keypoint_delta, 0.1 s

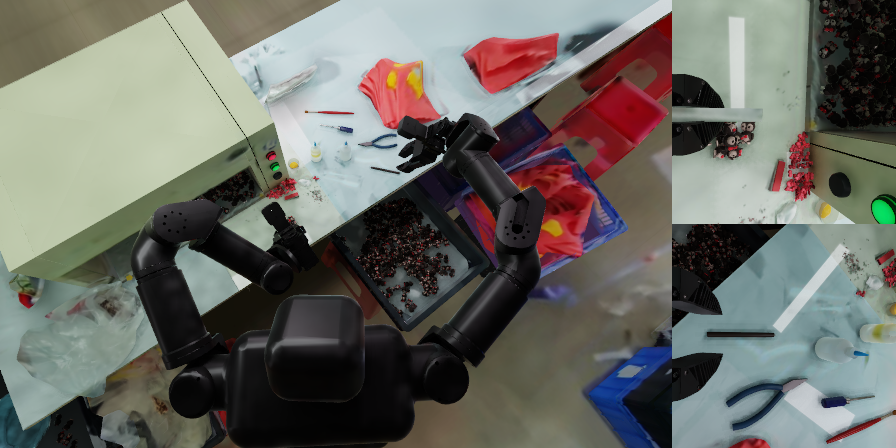R 215 1035 532, -41 91 10, 22 0 98, 39. L -159 1059 305, -32 84 44, 81 0 59, 6. Camera 1125, 0 95 30, 100 0 0

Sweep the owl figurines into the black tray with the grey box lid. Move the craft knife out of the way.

R506496498498500496501500505 L514499506496500498505501505
